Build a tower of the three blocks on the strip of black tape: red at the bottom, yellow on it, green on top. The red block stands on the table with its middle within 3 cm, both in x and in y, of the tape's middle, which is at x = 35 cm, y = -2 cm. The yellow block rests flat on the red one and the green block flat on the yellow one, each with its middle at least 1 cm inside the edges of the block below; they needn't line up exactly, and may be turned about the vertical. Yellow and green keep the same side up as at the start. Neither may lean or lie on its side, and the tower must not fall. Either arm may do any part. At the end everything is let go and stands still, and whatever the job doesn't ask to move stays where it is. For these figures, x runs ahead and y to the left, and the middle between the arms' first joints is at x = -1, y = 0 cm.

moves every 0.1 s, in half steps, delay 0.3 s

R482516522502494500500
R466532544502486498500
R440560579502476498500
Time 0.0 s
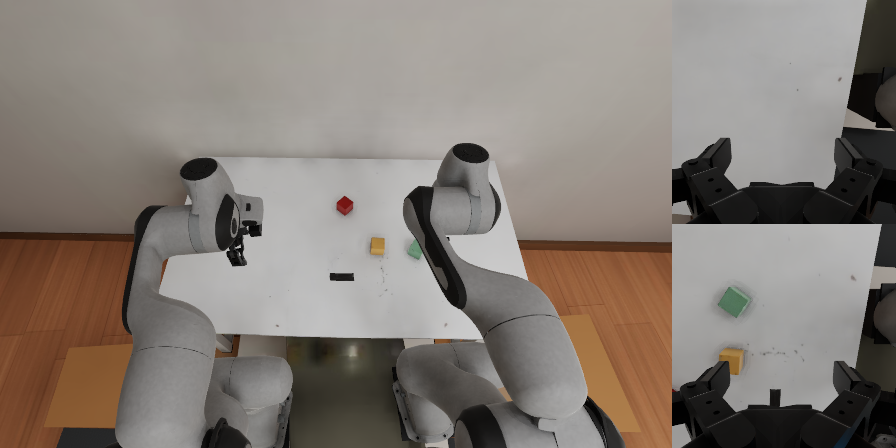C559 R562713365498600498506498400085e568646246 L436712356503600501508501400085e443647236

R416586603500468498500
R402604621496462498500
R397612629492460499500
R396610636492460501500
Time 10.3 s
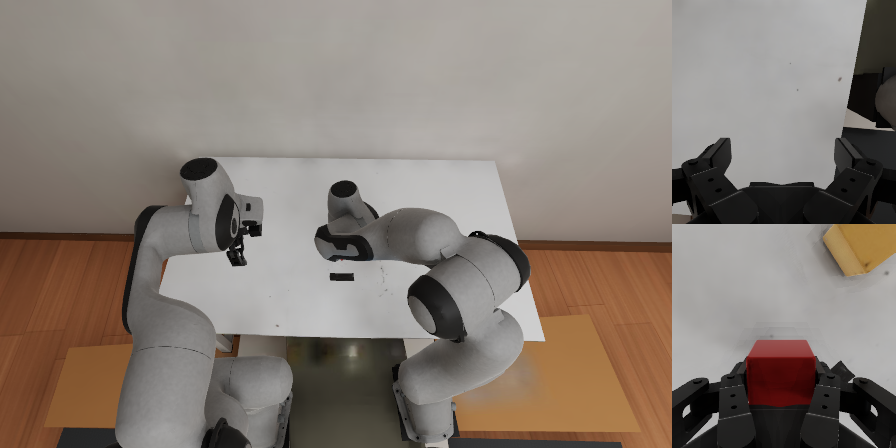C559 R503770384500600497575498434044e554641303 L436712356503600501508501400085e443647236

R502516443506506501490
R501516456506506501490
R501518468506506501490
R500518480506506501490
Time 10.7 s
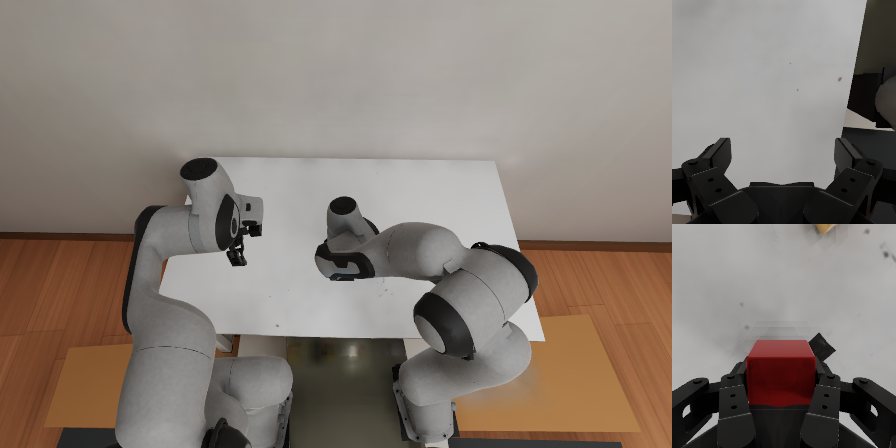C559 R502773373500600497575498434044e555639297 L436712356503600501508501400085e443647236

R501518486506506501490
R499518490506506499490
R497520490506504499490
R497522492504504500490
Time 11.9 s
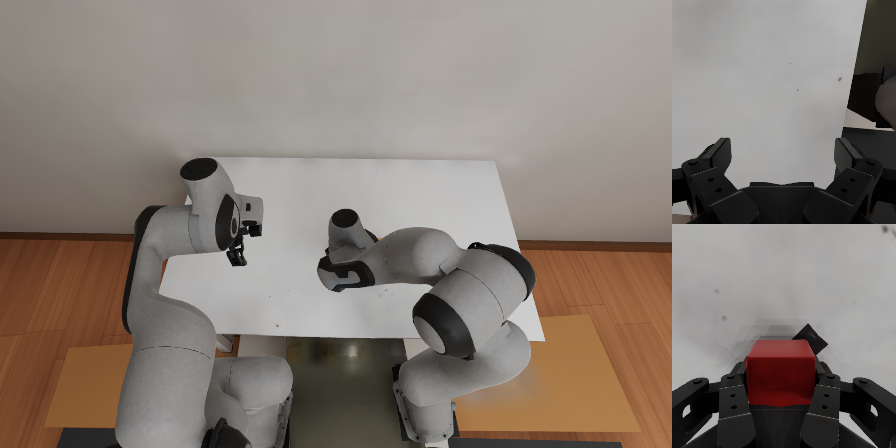C559 R503778368500600498574499433044e554639297 L436712356503600501508501400085e443647236

R498510496
R498510496
R500510496
R500508498
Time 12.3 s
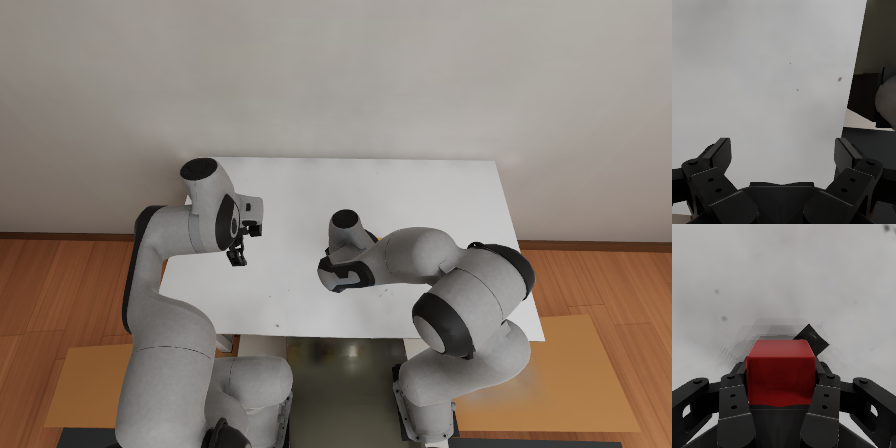C559 R503779368499600498574499432044e554640297 L436712356503600501508501400085e443647236

hold
hold
R502498504
R502498504
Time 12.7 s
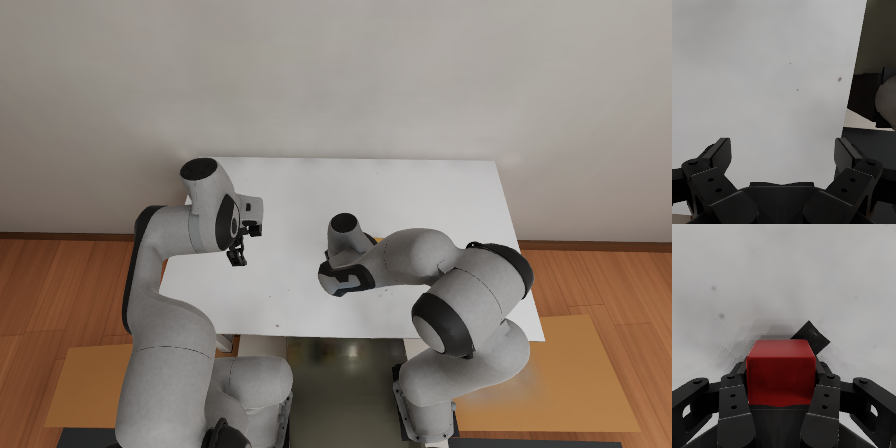C559 R502780368500600500573500432044e554640298 L436712356503600501508501400085e443647236

R502498504
R502498502
hold
hold
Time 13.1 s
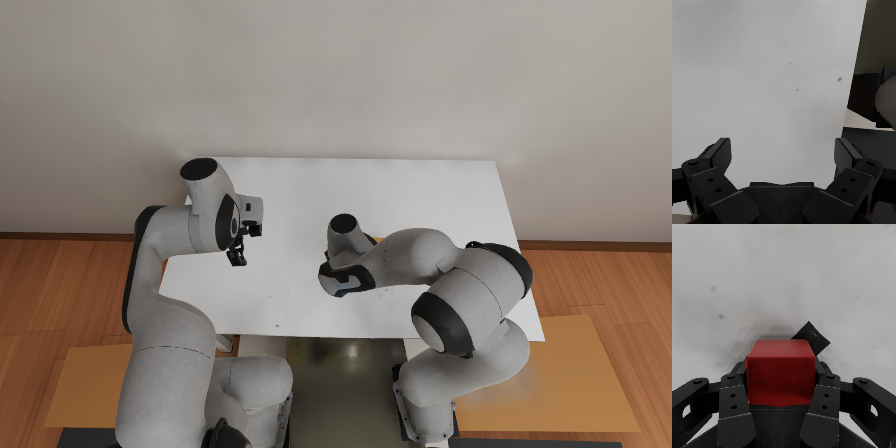C559 R502780368500600500573500432044e554640298 L436712356503600501508501400085e443647236

hold
R500498500500498500519
R500498502500498500519
R500498502500498500519
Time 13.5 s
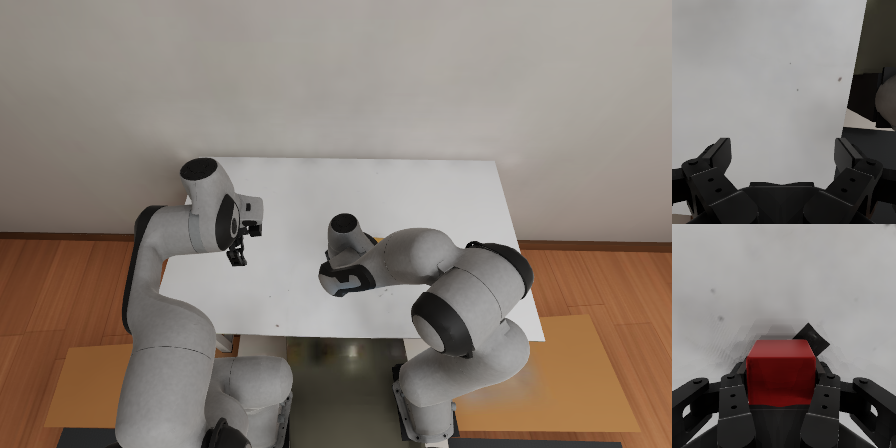C559 R503780368500600500573500431044e554640298 L436712356503600501508501400085e443647236

R500498502500498500512
hold
hold
hold
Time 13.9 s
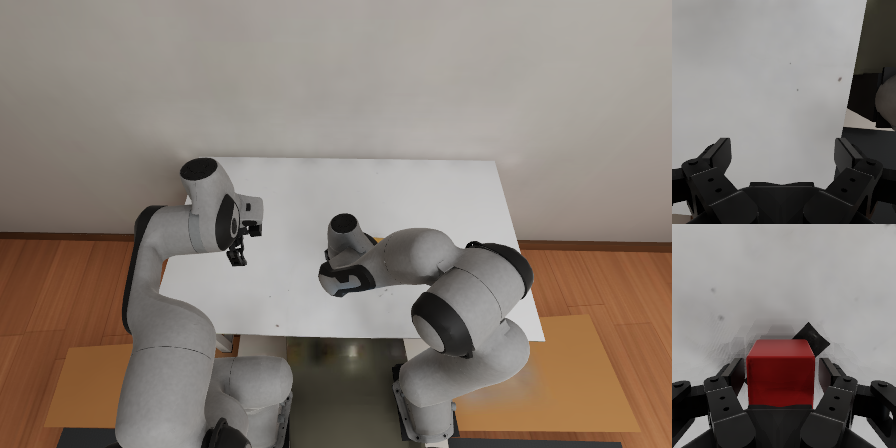C559 R503780368500600500573500432062e554640298 L436712356503600501508501400085e443647236

hold
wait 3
R500468498498500500523
R500436498498500500523
R517408512498516500521
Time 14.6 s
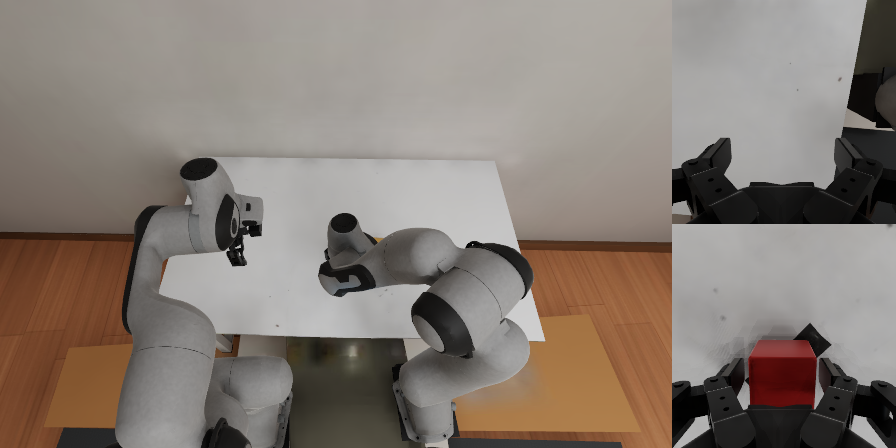C559 R502780368500600500573500432062e554640298 L436712356503600501508501400085e443647236

R535388525500530502509
R559406542500552502500
R576432552500568504500
R587466559498578504500
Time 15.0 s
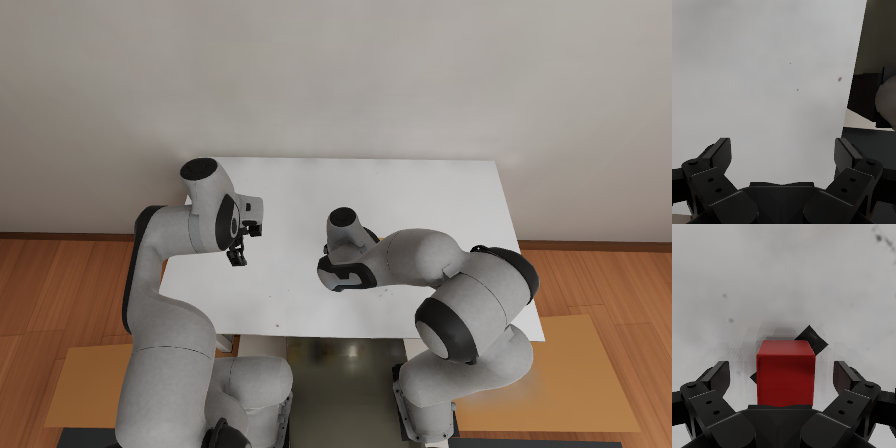C559 R503774370501600500573499431085e555639294 L436712356503600501508501400085e443647236

R589490565496582504500
R587502567496582504500
R584508570494582503500
R571512565494572503500
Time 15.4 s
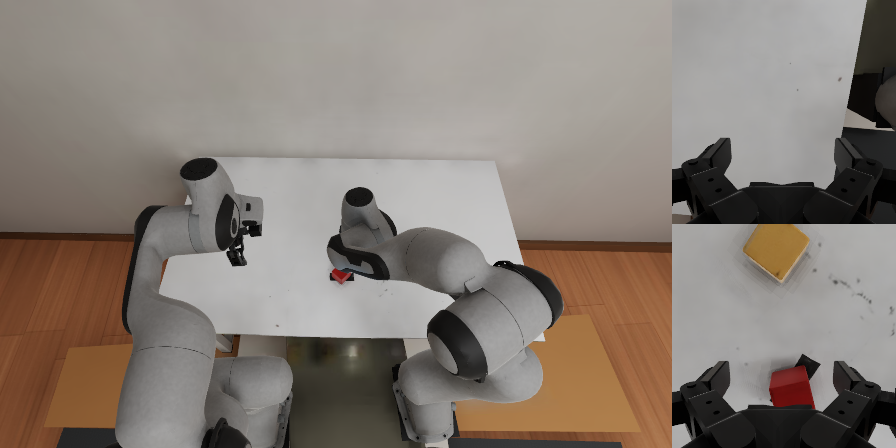C559 R515762379501600502550501413085e560638288 L436712356503600501508501400085e443647236

R559516560494564503500
R543518550496550500500
R530518539496542500500
R515514525496528500500
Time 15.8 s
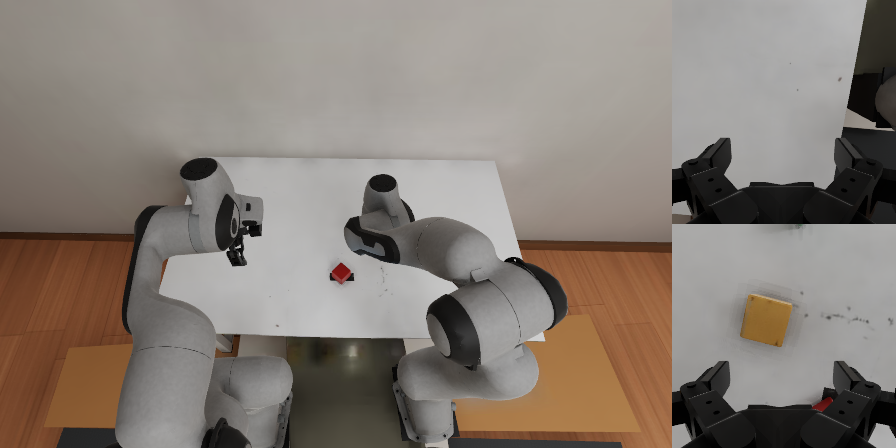C559 R529762389500600502515502401085e561638291 L436712356503600501508501400085e443647236

R505510514498518498500
R501508508498510498500
R498506504498508498500
R498506502498506498500
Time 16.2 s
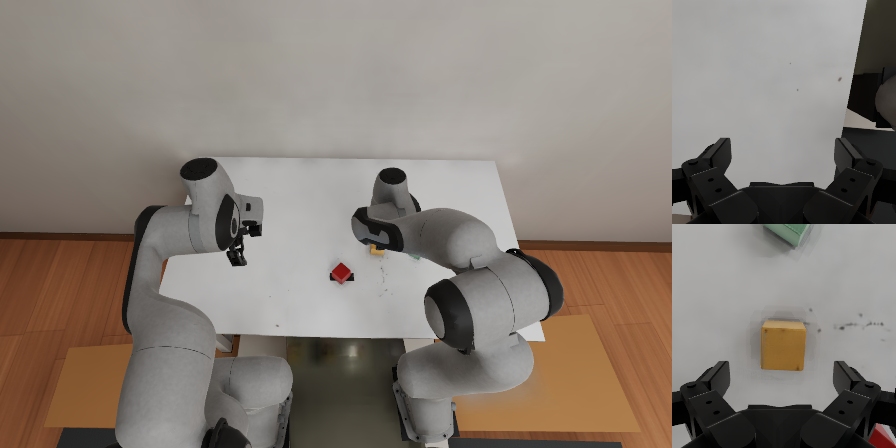C559 R534763394499600501497501400085e561639296 L436712356503600501508501400085e443647236

R498506502498506498500
R498506502
R498506502
R498504502
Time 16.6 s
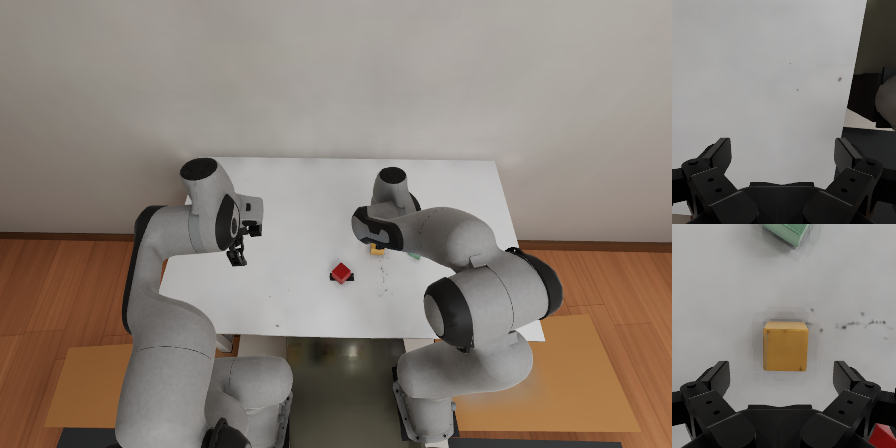C559 R534763395500600501495501400085e561639297 L436712356503600501508501400085e443647236

hold
hold
hold
hold
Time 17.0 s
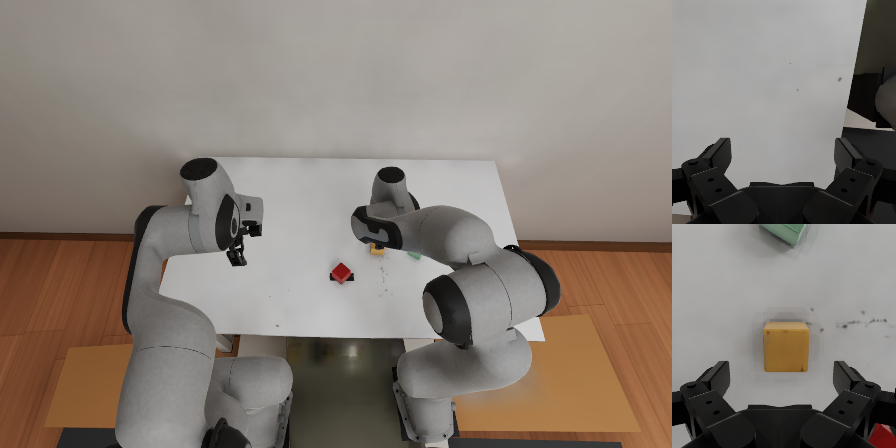C559 R534764395500600500493500400085e560639298 L436712356503600501508501400085e443647236

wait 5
R505528493
R509556491
R509572489
R507586493
R504588498
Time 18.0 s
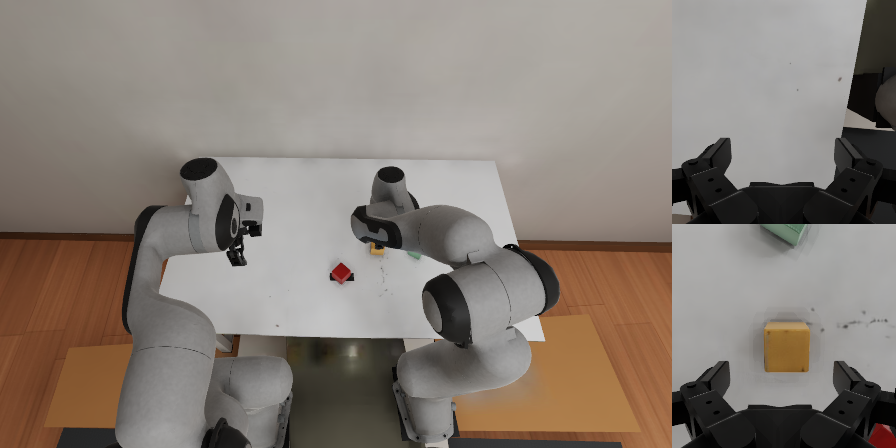C559 R534765395500600500494500400085e560639299 L436712356503600501508501400085e443647236

R502566502
R500544502
R502524504
R502510504
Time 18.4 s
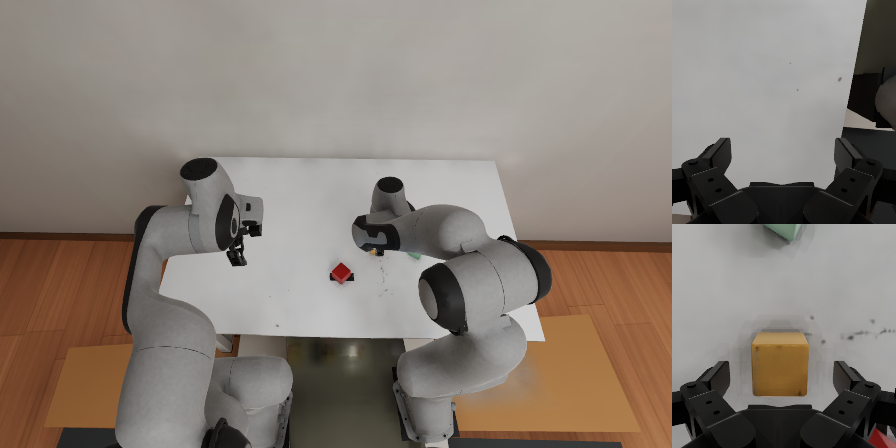C559 R535775394501600499494499400085e560640304 L436712356503600501508501400085e443647236

R503504506
R502504504
R502506504
R502506504
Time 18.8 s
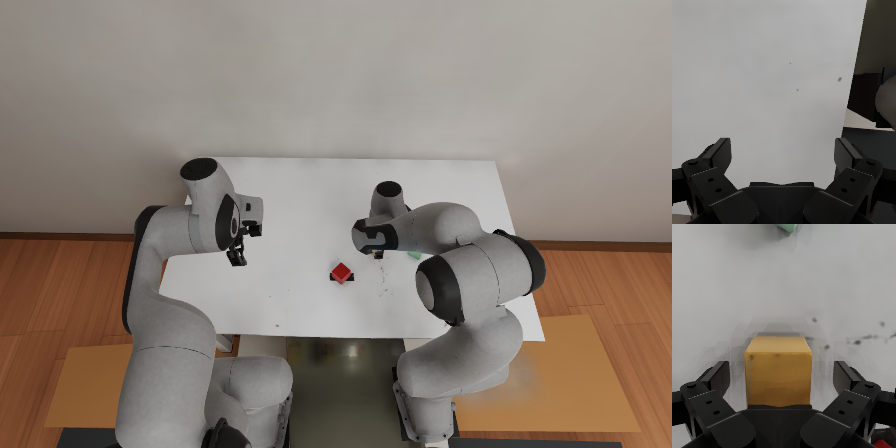C559 R535779393501600498494498400085e559642308 L436712356503600501508501400085e443647236

R504506502
R504506500
R504506498500502500460
R502504500500502500460
R502502500500502500460
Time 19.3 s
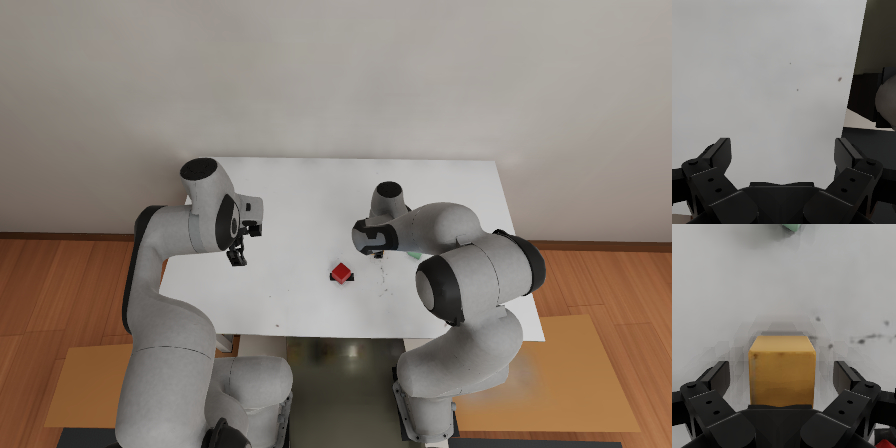C559 R535779394500600500494500400085e559642308 L436712356503600501508501400085e443647236

R502500502500500500460
R500500500500500500460
R500500500500500500460
R500500500500500500460
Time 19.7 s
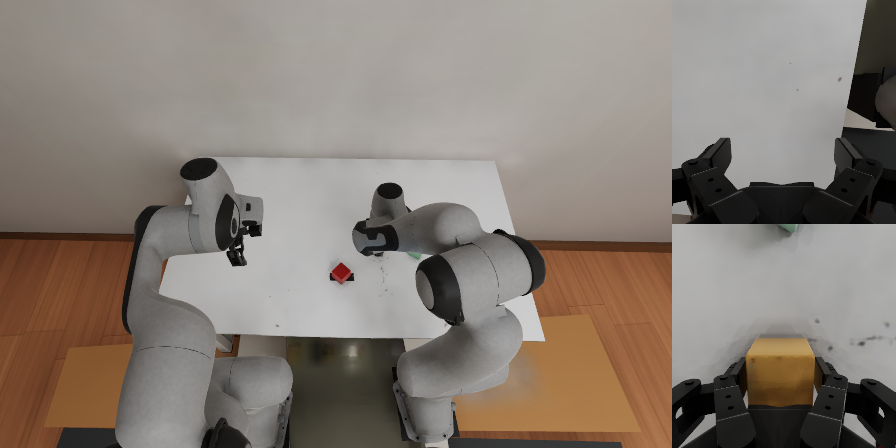C559 R535780394500600500493500400048e559642308 L436712356503600501508501400085e443647236

R498500500500500500460
hold
hold
hold
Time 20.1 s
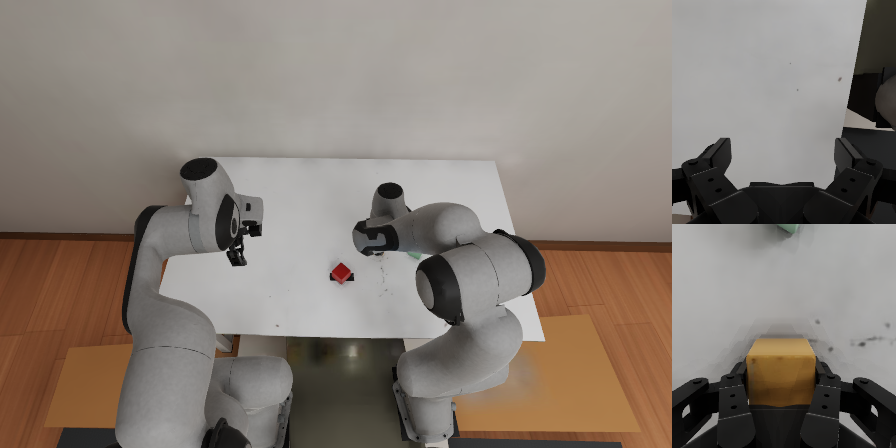C559 R535780394500600500493500400044e559641308 L436712356503600501508501400085e443647236

hold
R498480500
R498460498
R489430491
R480402484
R465394470
R449398455
R455426458
R466454463
R481478472
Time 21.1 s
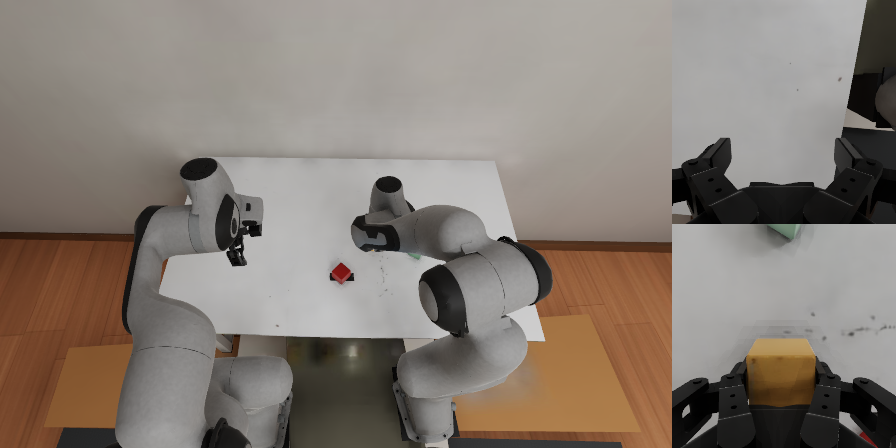C559 R534771394502600500493500400044e560640302 L436712356503600501508501400085e443647236

R492490477496502504490
R492492481497502506490
R492490483497502506490
R492488485
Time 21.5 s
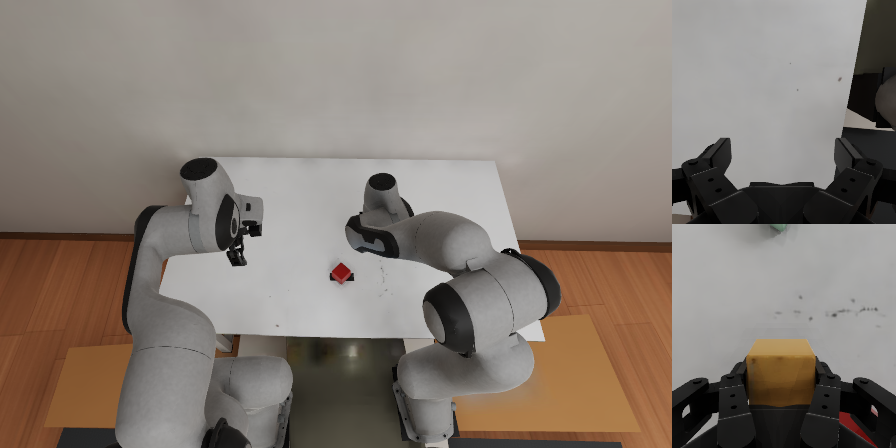C559 R530765391502600502494502400044e560639295 L436712356503600501508501400085e443647236

R495486488
R497488492
R502492496
R504498500
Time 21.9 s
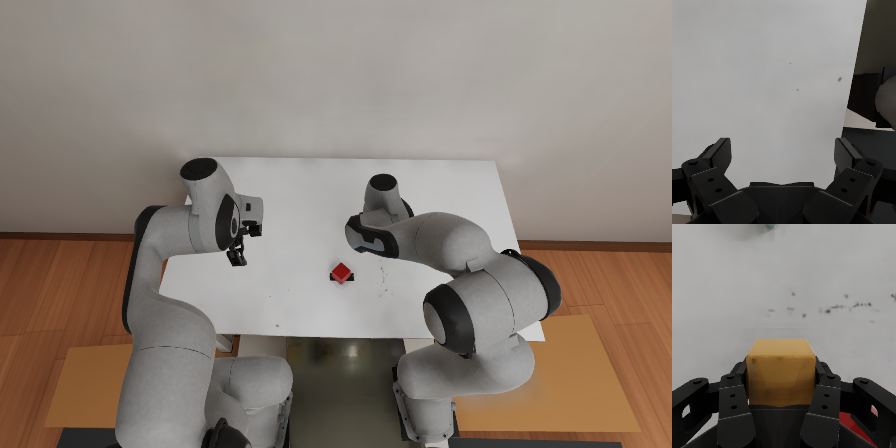C559 R529765389500600500492500400044e560638295 L436712356503600501508501400085e443647236

R504502502
R504504502
R500504504
R498504504
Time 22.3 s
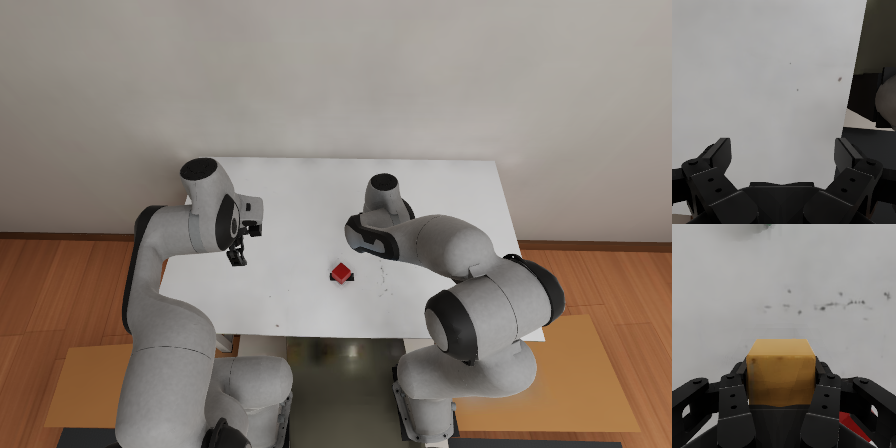C559 R528763388500600500493500400044e560638292 L436712356503600501508501400085e443647236

R498504504
R498504504
R498504504
R498504504
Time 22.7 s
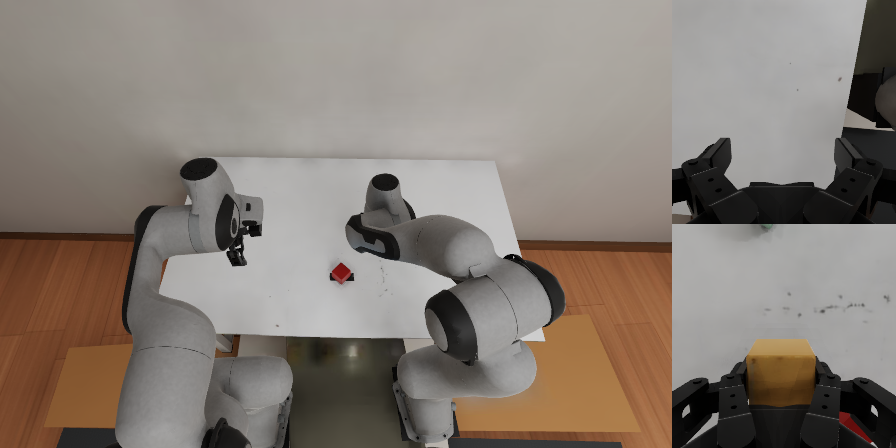C559 R529763388500600500493500400044e560638292 L436712356503600501508501400085e443647236

R498504504
R479500488500514500490
R461498474500528500490
R445492459500540498490
R436488448500546498490
R436482442500548498490
R439474438502548500490
R443472436502550498490
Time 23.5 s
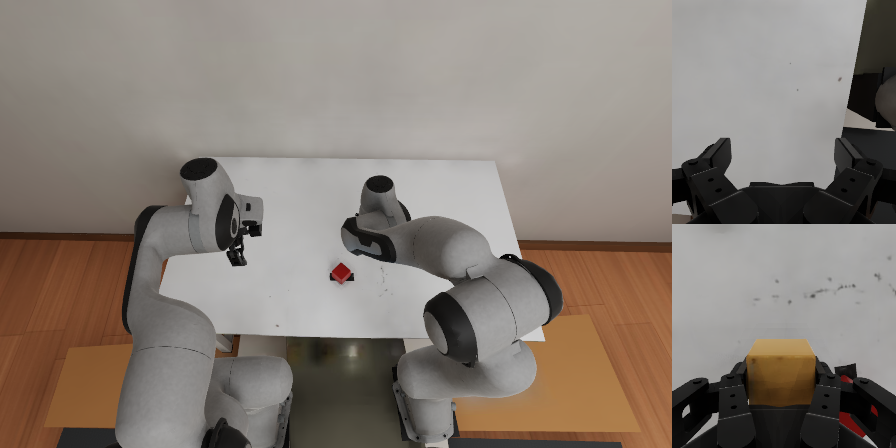C559 R524763386499600500482499402044e559638292 L436712356503600501508501400085e443647236

R445472435502550498490
R445478435502550498490
R447484437502548498490
R463490452502536498490
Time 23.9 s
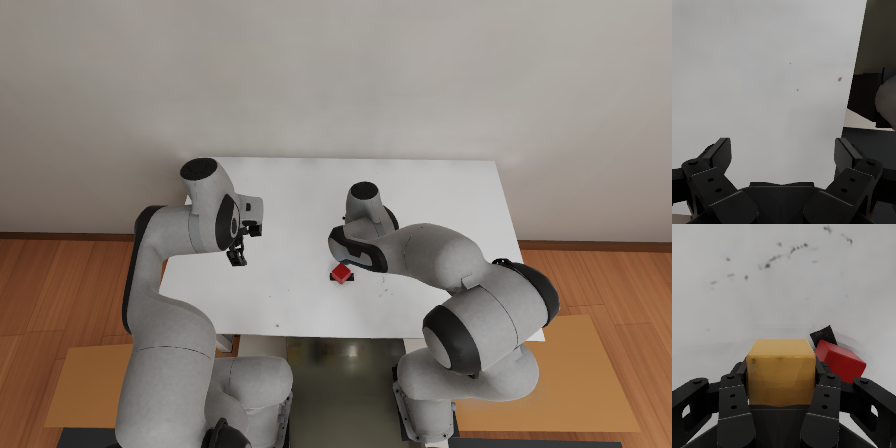C559 R514762379499600499460499409044e558638288 L436712356503600501508501400085e443647236

R472500459502532498490
R478508466502530500490
R483512472502528500490
R488516479504520500490
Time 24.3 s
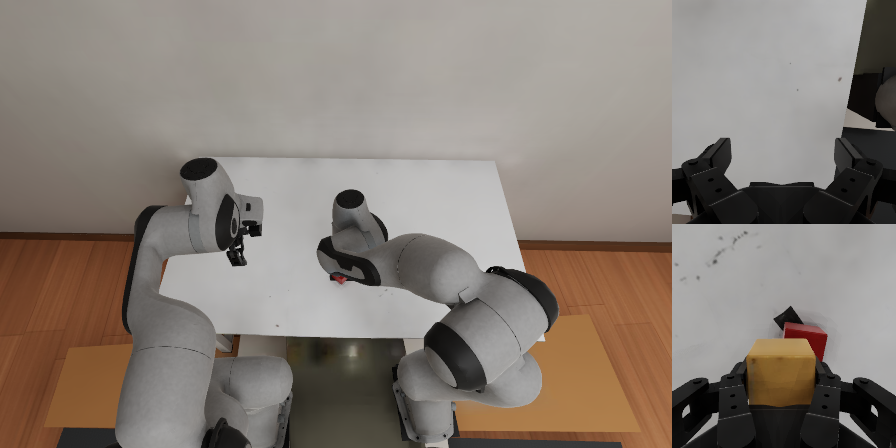C559 R505761372500600499442499419044e557638284 L436712356503600501508501400085e443647236

R493518487504512500490
R495520490504508500490
R495520494502506500490
R494520497502506500490
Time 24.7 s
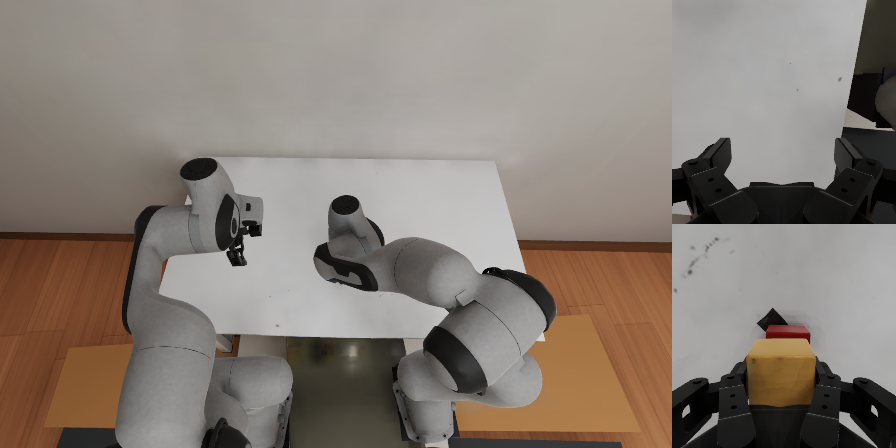C559 R503763369500600499434499425044e557638284 L436712356503600501508501400085e443647236

R492522499
R492520499
R492518499
R494514499
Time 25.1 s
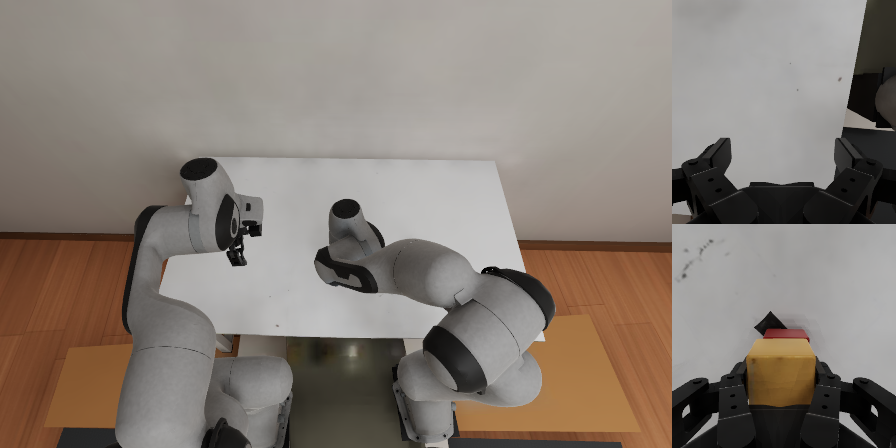C559 R504765368500600499433499426044e556638285 L436712356503600501508501400085e443647236

R494512501
R496508500
R496506500
R496506500
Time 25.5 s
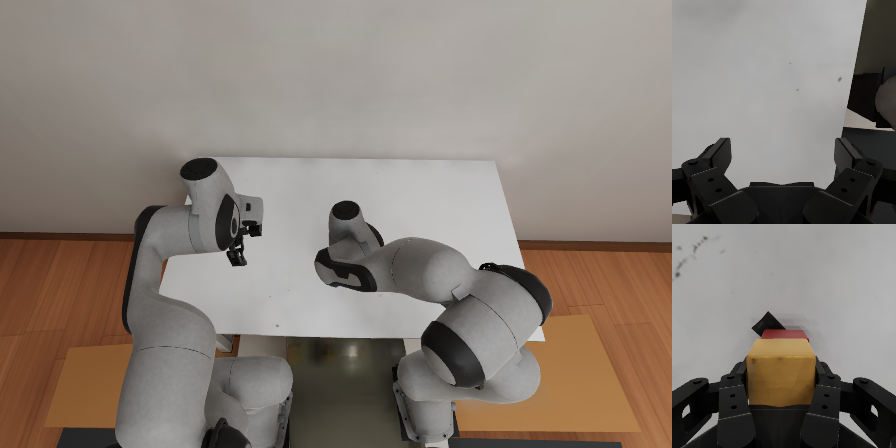C559 R503767368499600498433498426044e556638286 L436712356503600501508501400085e443647236

R496504500
R496504498
R498504498
hold
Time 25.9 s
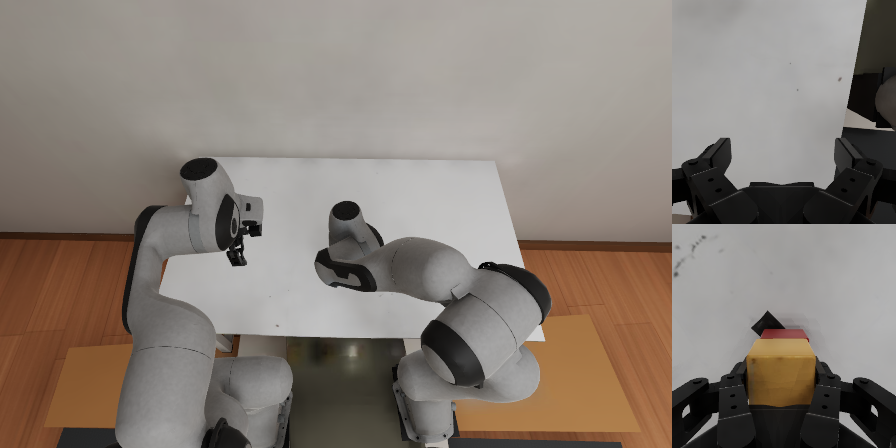C559 R503768368499600499432498427044e556638287 L436712356503600501508501400085e443647236

hold
R504500504
R504500504
R502500504
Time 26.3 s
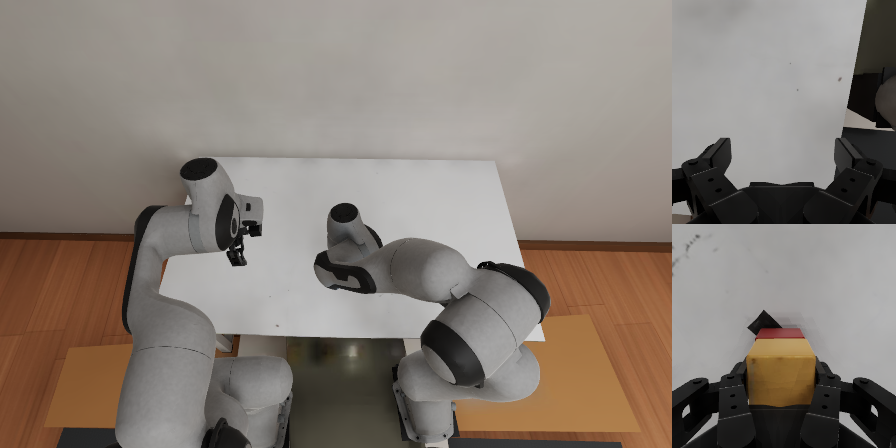C559 R502768367500600499431499427044e556638287 L436712356503600501508501400085e443647236

R502500504
hold
hold
hold
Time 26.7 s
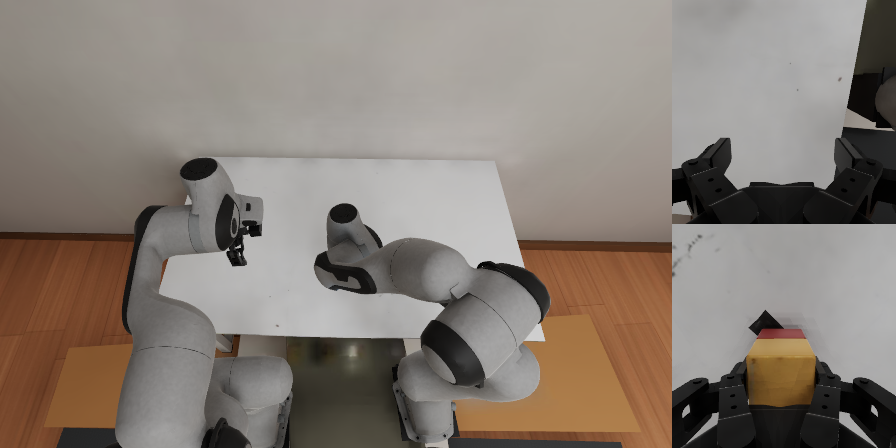C559 R503768367500600500431500427044e556638287 L436712356503600501508501400085e443647236

hold
hold
R498500500500500500518
R498500500500500500518
R498500500500500500518
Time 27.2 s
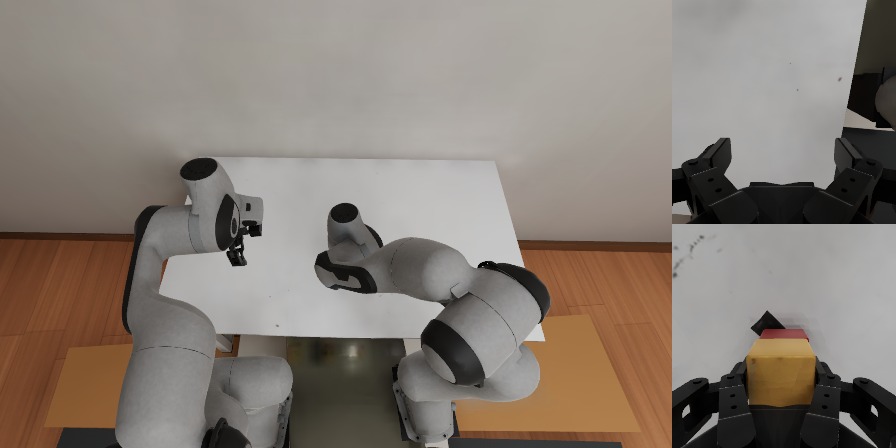C559 R503768368500600500431500427044e556638287 L436712356503600501508501400085e443647236

R500498500500500500512
hold
hold
hold
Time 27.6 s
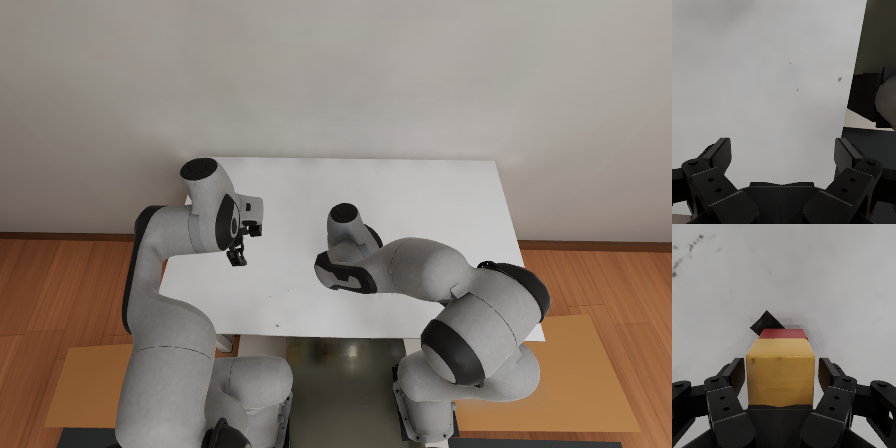C559 R503768368500600500431500427062e556638287 L436712356503600501508501400085e443647236

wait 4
R500468500500500500523
R500436500500500500523
R506390501500500500521
R514352499500500500509
R566378511500494502500
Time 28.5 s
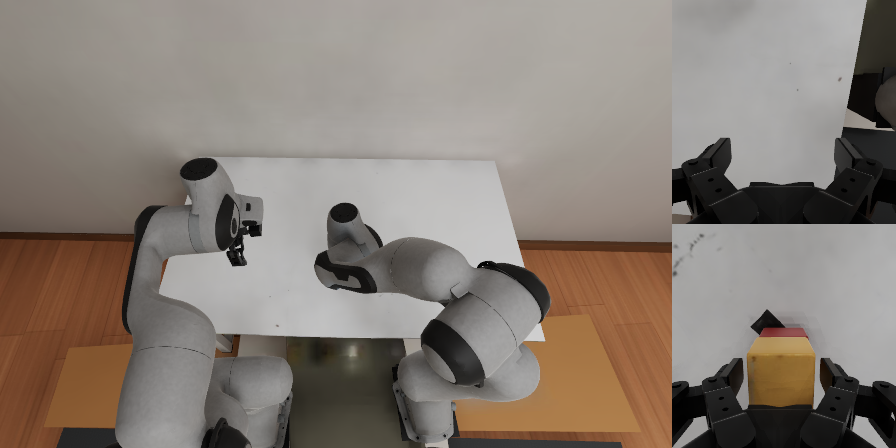C559 R503767368500600500431500427070e556638286 L436712356503600501508501400085e443647236

R611418523500488504500
R650474533500486504500
R669514539498486504500
R675538540496484502500
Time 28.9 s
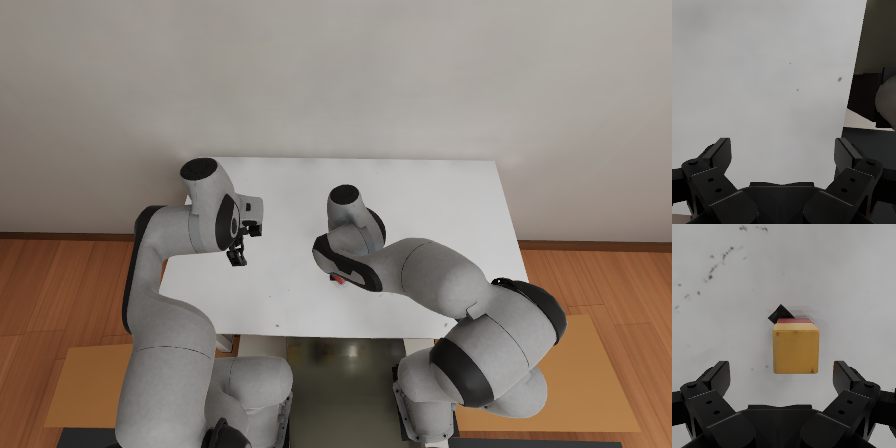C559 R506751372502600501431502427085e559638279 L436712356503600501508501400085e443647236

R672546544498482500500
R666548547500482500500
R660552552500482500500
R646554549500482500500
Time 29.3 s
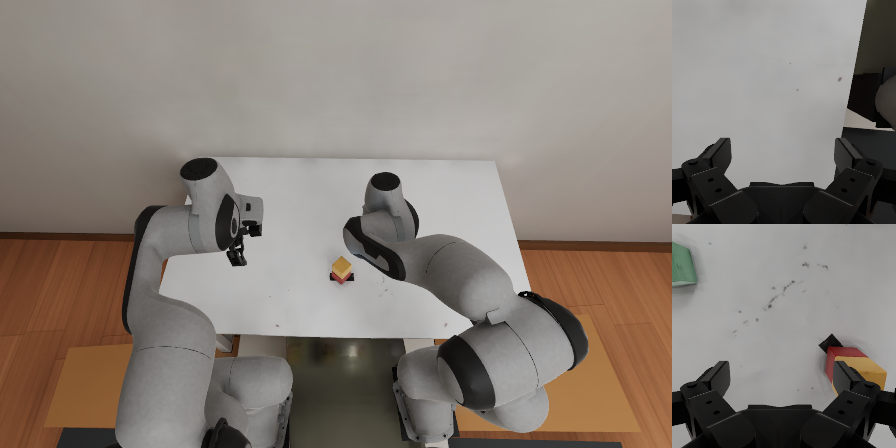C559 R530751379500600500435500424085e563638276 L436712356503600501508501400085e443647236

R634556546500484500500
R605548539500486500500
R582538534498488500500
R557526528498488500500
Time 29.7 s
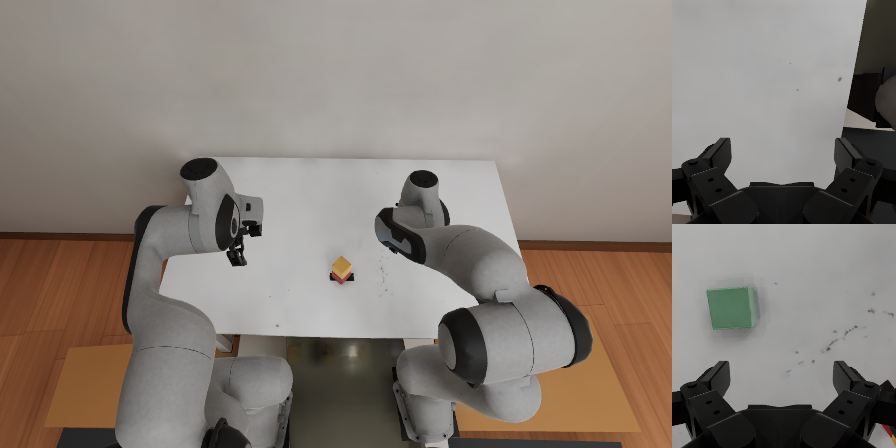C559 R555757386500600500440500420085e565637282 L436712356503600501508501400085e443647236

R543518524500490500500
R526510517500492500500
R515506510500494500500
R509502505500494500500
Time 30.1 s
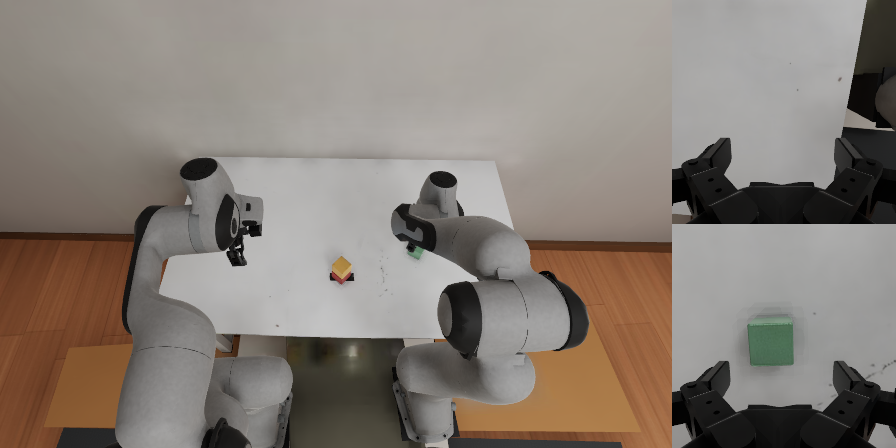C559 R567763390500600500443500418085e566638290 L436712356503600501508501400085e443647236

R506500503502494500500
R506498503502494500500
R506498503
R506500501
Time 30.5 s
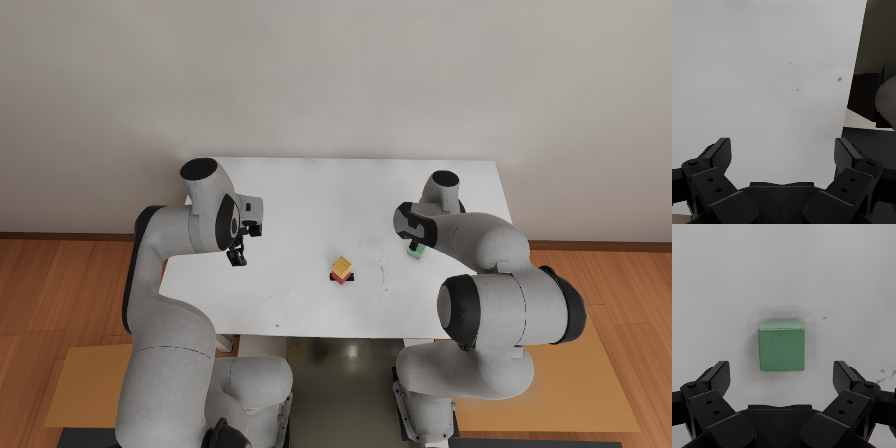C559 R569764392500600499444500417085e566638292 L436712356503600501508501400085e443647236

hold
hold
hold
R496500498
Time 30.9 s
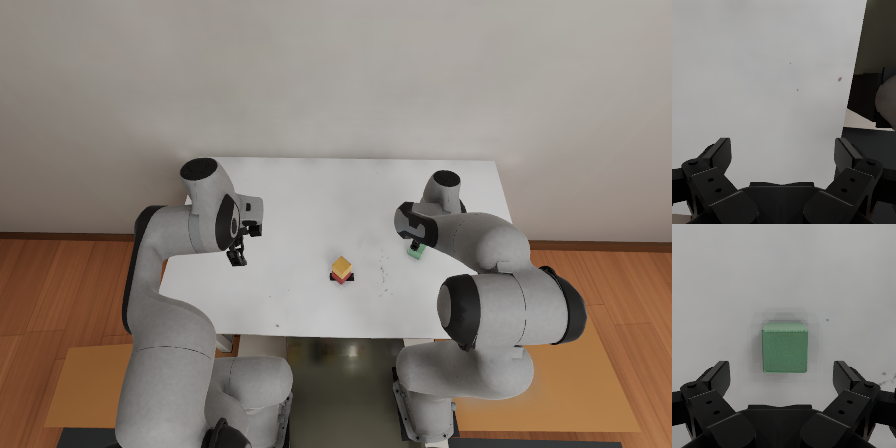C559 R570764392500600500446500416085e566638292 L436712356503600501508501400085e443647236

R496500498
hold
hold
hold
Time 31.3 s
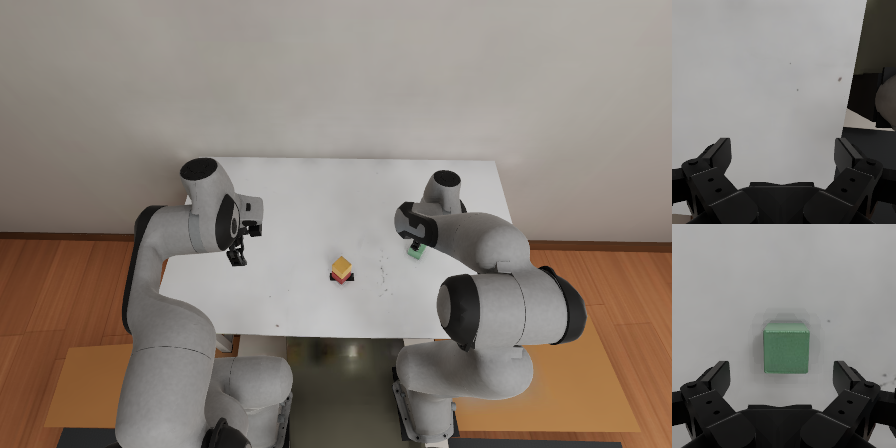C559 R570764392500600500447500415085e566638292 L436712356503600501508501400085e443647236

hold
R499530494
R501560492
R501572490
R501584490
R501582494
R500560498
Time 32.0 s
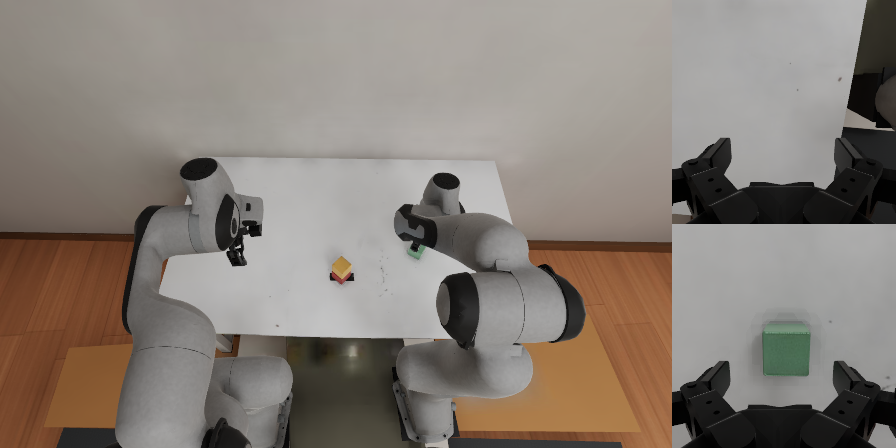C559 R570767392500600501447501416085e566638294 L436712356503600501508501400085e443647236

R500538500
R500518502
R500504502
hold
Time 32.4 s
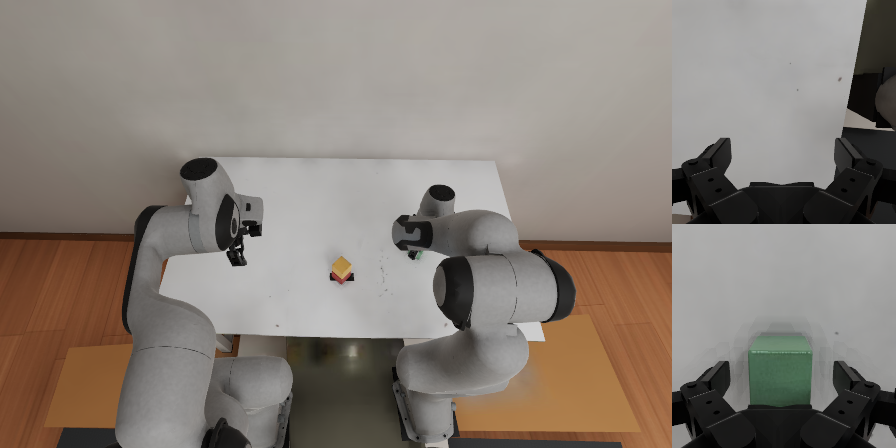C559 R570778391501600500446500416085e566640302 L436712356503600501508501400085e443647236

hold
R500498502
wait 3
R500500502500500502460
R500500502500500502460
R500500500500500502460
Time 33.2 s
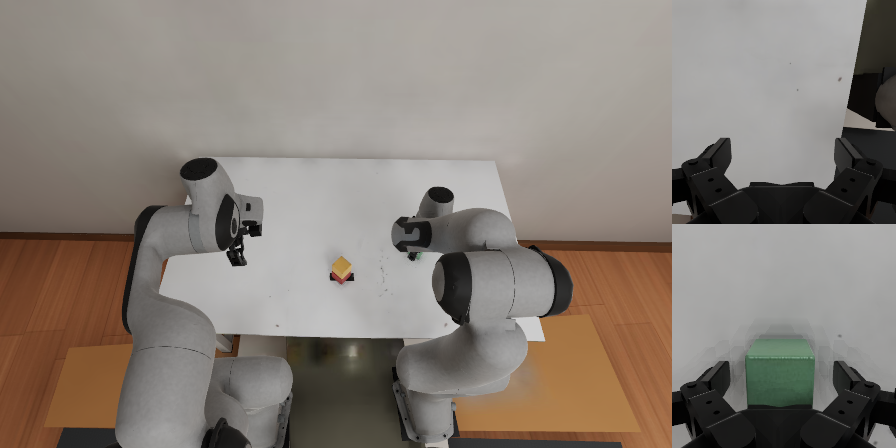C559 R570780391501600500446500416085e566640304 L436712356503600501508501400085e443647236

R498500500500500502460
R498500500500500502460
R500500500498500500460
R500500500500500500460
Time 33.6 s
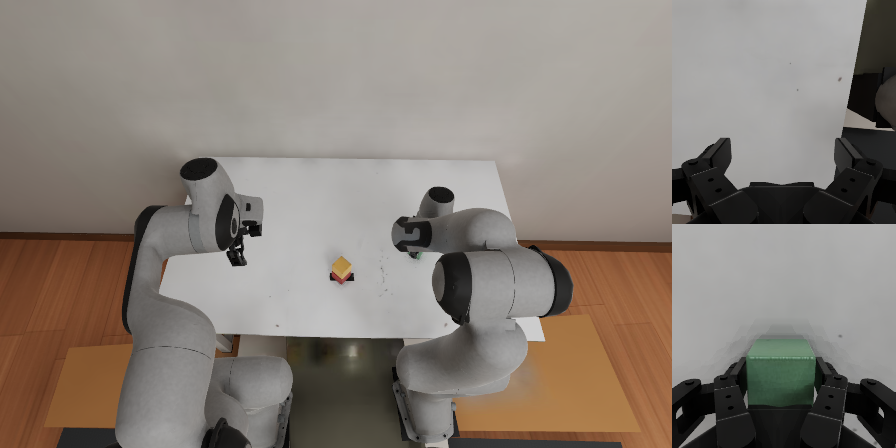C559 R570780391500600500446500416048e566640304 L436712356503600501508501400085e443647236

R500500500500500500460
hold
hold
hold
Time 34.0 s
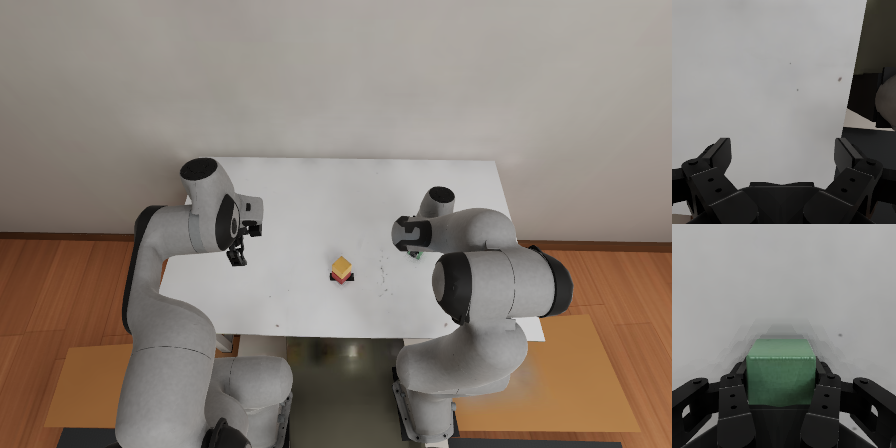C559 R570780391500600500446500416044e566640303 L436712356503600501508501400085e443647236

hold
R498476500
R498452500
R487416495
R477384488
R455378477
R434384469
R442420468
R459456472
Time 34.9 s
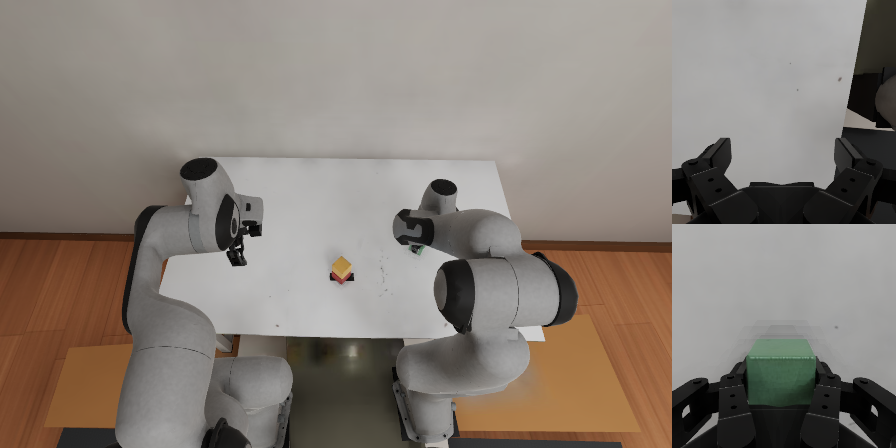C559 R570771392500600500447499415044e566639298 L436712356503600501508501400085e443647236

R480484478
R492500481498506498490
R494504483496506498490
R494502485498506498490
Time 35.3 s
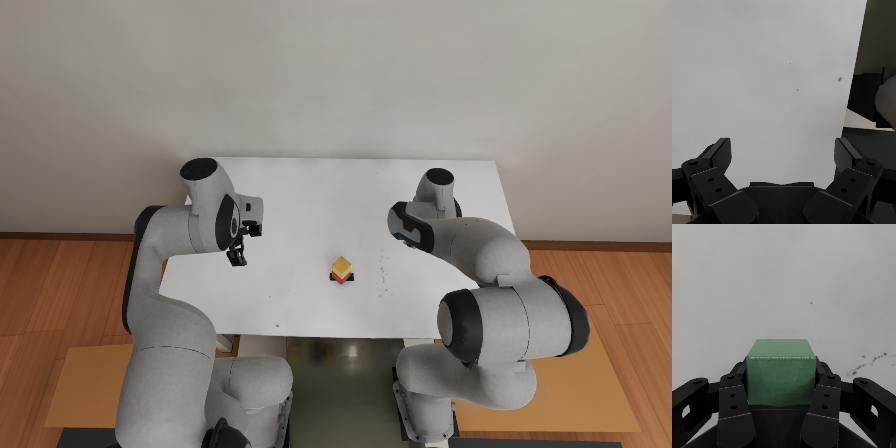C559 R563759391499600501449501414044e565637287 L436712356503600501508501400085e443647236

R495500488
R495498492
R497496494
R500494496
